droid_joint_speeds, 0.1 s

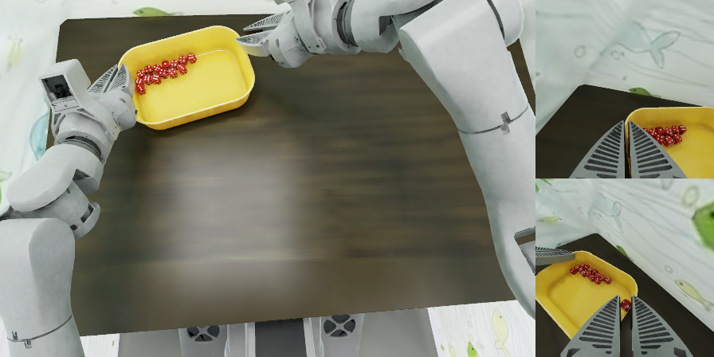R joints -35 -18 -32 -101 7 -71 37, 633 51 108, 44 57 -70, 79 -61 0, 17. L joints 81 4 -9 -126 -22 57 11, 600 291 53, 85 4 -52, 14 -98 15, 5. Camera 228 38 640, 26 -3 -97, -2 -100 3

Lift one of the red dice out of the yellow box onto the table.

[-0.33, -0.58, 0.29, -0.11, 0.10, 0.44, 0.30, 0.97, 0.00, 0.00, 0.00, 0.00, 0.00, 0.00, 0.00, 0.99]
